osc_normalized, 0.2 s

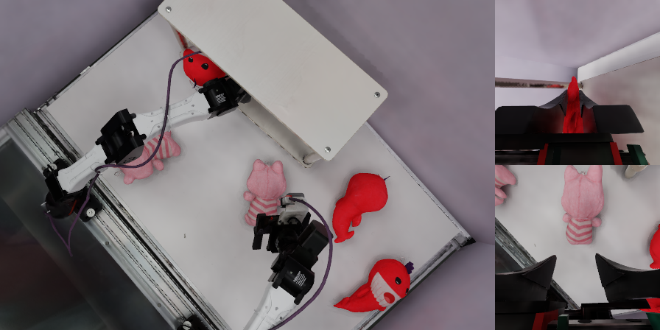R 374 -155 148, 16 54 -83, 74 -62 -26, 84. L 665 278 150, 80 55 -24, 5 -46 -89, 24. Camera 394 -41 1191, 4 5 -100, 75 -66 0

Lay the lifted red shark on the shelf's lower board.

[0.014, -0.009, -0.041, -0.023, -0.006, 0.004, -0.99, 0.043, 0.007, -0.034, -0.005, -0.001, 0.005, 1.00]
